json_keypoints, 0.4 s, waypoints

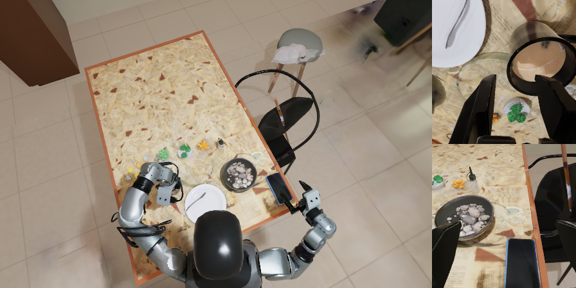R 243 -268 199, 86 42 -29, 42 -91 -7, 82. L 290 180 133, 9 -2 -100, 25 97 0, 35. Camera 17 18 1082, 43 -1 -90, -3 -100 0
{"right": {"points": [139.2, -318.5, 233.4, 221.4, -222.3, 202.4, 263.8, -314.5, 195.5]}, "left": {"points": [279.3, 183.3, 252.9, 296.7, 207.0, 133.4, 283.1, 153.9, 133.5]}}

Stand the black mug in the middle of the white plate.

{"right": {"points": [139.2, -318.5, 233.6, 221.4, -222.1, 202.7, 263.9, -314.4, 195.7]}, "left": {"points": [287.2, 176.4, 204.6, 307.3, 199.6, 85.3, 293.2, 146.3, 85.3]}}
